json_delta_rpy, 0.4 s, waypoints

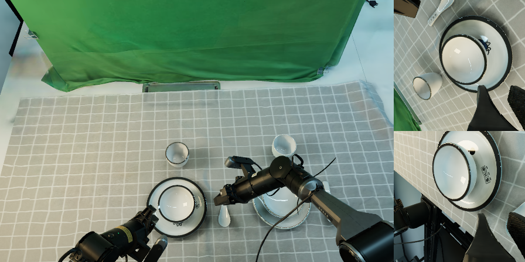R 232 -15 103, -16 68 -72, 18 -70 -69, 28. L 158 178 151, 38 -32 -87, -67 56 -50, 29. Camera 30 37 971, 44 2 -90, 1 -100 -2

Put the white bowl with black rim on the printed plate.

{"done": true}
